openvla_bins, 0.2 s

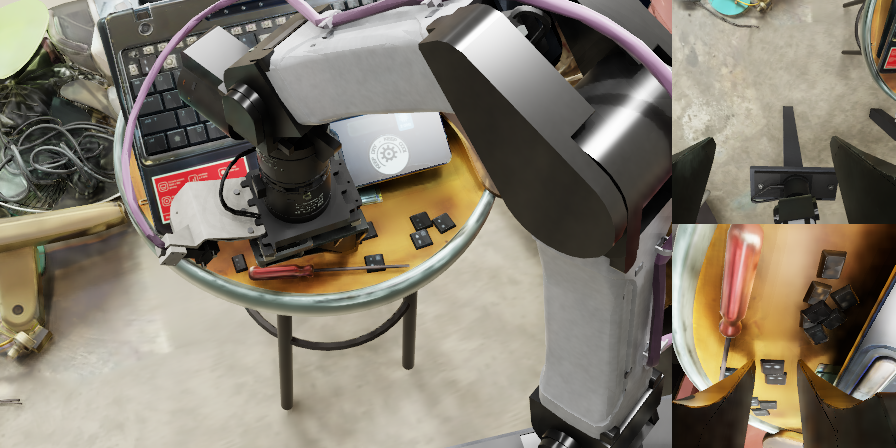R 1 9 802, 1 50 87, -35 -81 47, 30. L -361 -84 503, -13 4 99, 97 -22 13, 87. Camera 713, 0 -50 -87

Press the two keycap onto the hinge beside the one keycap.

128 128 128 126 128 127 71 128 128 128 128 128 128 255
